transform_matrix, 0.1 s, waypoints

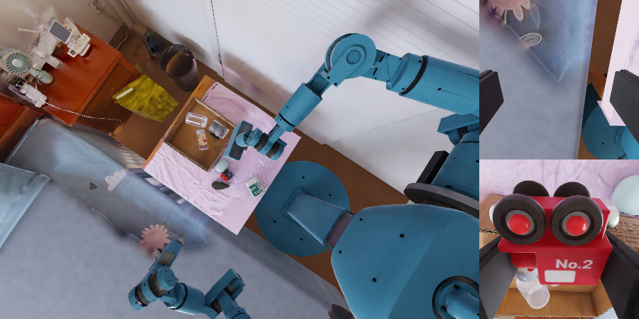R 526 -56 124, 26 10 -96, -21 98 4, 49. L 467 427 188, 2 0 -100, 3 -100 0, 72. Camera 429 21 1052, 3 -4 -100, -83 -56 0
right matrix: -0.941 -0.212 0.265 0.526 -0.192 0.976 0.099 -0.056 -0.280 0.042 -0.959 0.124; gripper: 0.049
left matrix: 0.999 0.034 0.022 0.467 0.034 -0.999 0.001 0.427 0.022 -0.001 -1.000 0.188; gripper: 0.072

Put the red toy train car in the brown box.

right matrix: -0.945 -0.129 0.299 0.556 -0.101 0.989 0.108 -0.035 -0.310 0.071 -0.948 0.150; gripper: 0.034
left matrix: 0.999 0.033 0.024 0.468 0.033 -0.999 0.000 0.427 0.024 0.001 -1.000 0.190
